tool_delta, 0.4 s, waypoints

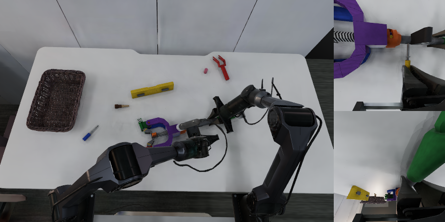R 220 881 348, -51 85 -12, 27 2 -96, 21. L 147 861 247, 13 93 33, 94 -23 26, 11. Camera 903, 2 91 41, 100 -3 0

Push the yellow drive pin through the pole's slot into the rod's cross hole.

R500500500500500500479 L497501510499500500489
